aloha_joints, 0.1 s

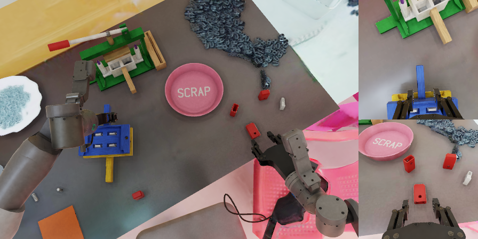R joints -54 11 17 -131 14 20 12, 311 -290 46, 86 10 -50, 12 -99 0, 42. L joints -60 31 63 -94 -132 51 78, 498 92 99, 38 -11 -92, -27 -96 1, 36. Camera 168 -52 855, 32 -5 -95, -32 -95 -6
[-1.054, 0.549, 1.102, -1.642, -2.312, 0.887, 1.356, 0.50, -0.935, 0.192, 0.297, -2.284, 0.251, 0.357, 0.211, 0.58]

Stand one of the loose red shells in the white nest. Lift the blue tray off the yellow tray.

[-1.082, 0.558, 1.133, -1.636, -2.319, 0.878, 1.342, 0.50, -0.938, 0.202, 0.295, -2.283, 0.257, 0.355, 0.205, 0.57]
